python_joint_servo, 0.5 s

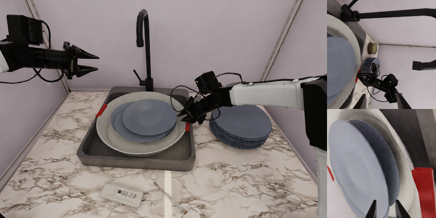R joints 31 120 88 -21 -21 66, 429 -81 95, 31 59 -74, -35 -65 -67, 23. L joints -6 97 88 -20 45 -68, 453 236 320, 55 -77 -33, 17 -28 95, 38. Camera -79 1 563, 77 -1 -64, 0 -100 2
right.servo_j([0.541, 2.087, 1.542, -0.373, -0.361, 1.150])
right.gripper.move(0.023)
left.servo_j([-0.110, 1.686, 1.540, -0.353, 0.792, -1.184])
left.gripper.move(0.038)

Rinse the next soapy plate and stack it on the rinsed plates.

right.servo_j([0.579, 2.178, 1.603, -0.364, -0.361, 1.150])
right.gripper.move(0.024)
